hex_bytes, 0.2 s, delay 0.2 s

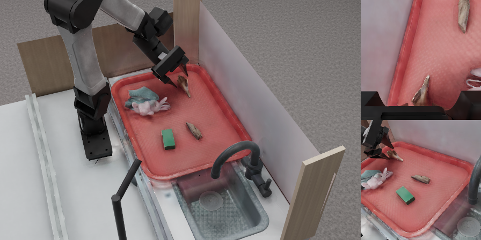R -2 868 1035, 63 76 -15, -70 48 -52, 45. Camera 904, 0 71 70, 100 0 0

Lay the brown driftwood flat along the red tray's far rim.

82F7747577FE7F9808170
